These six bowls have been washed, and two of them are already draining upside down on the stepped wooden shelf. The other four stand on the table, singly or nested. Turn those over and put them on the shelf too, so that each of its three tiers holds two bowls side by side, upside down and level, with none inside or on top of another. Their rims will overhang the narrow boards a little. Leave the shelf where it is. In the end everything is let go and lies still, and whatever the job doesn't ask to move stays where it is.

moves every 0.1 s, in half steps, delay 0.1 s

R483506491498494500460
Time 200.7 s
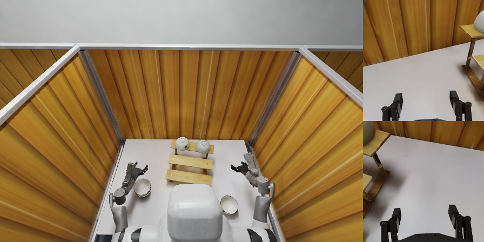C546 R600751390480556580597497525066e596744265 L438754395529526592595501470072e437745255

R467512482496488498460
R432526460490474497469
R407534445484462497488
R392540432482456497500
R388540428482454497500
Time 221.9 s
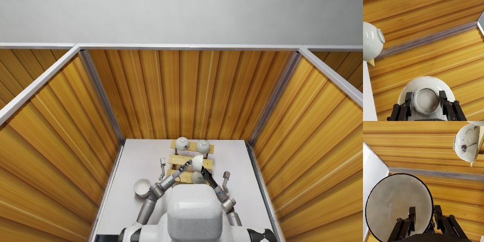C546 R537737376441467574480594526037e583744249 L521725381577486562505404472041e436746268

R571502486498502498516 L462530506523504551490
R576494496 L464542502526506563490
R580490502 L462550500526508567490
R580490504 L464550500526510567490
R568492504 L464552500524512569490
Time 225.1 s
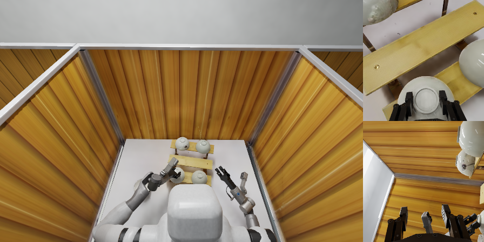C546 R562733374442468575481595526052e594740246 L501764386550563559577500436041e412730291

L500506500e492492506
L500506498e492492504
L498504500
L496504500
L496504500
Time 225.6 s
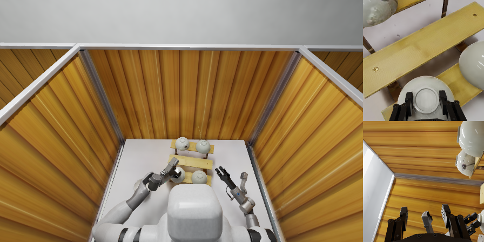C546 R562733374442468575481595526052e594740246 L501764387550563559576500436041e412729292

L496504498
L496504498
L498504498
L498506498
L498504500
L498504500
L498504498
L498504498
L498504498
L496506498500500502517
L496506498500500500517
L498502498500500500516
L500500498498500500505
L494486498498498500500
L490470501498494498500
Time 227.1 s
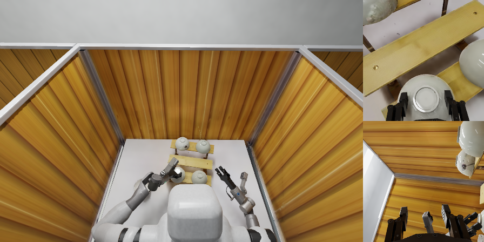C546 R562733374442468575481595526052e594740246 L500763386549564559577499437057e410728290

L458468496494484494500
L427476490489478491500
L389496482487474491500e446460433
L368510475487472491500e435440419
L358522468490474495472
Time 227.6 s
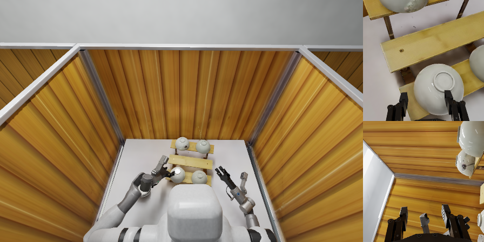C546 R562733374442468575481595526052e594740246 L481759383544565562587487452057e404722280

L362524462490478497472
L363526454490480499481
L363524454490480499500
L365526447490482501500e499456406
L363528448490482501500e519488403
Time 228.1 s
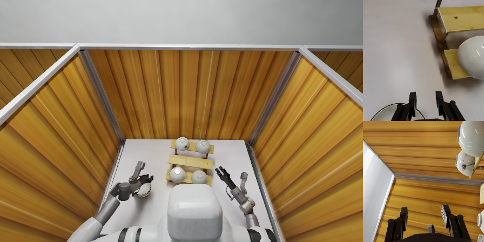C546 R562733374442468575481595526052e594740246 L445764373535568565593481470030e394704258

L375530449492482500500
L385532456492484502500
L420534470494488502500
L443534483494490502500
L475522491
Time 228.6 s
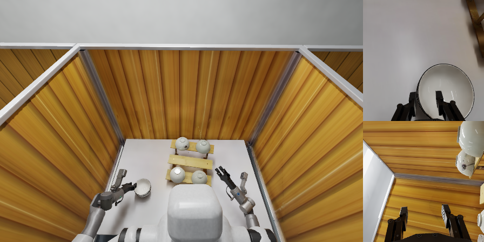C546 R562733374442468575481595526052e594740246 L424770365527571565596481481030e397703246

L490514497
L500506498
hold
hold
hold
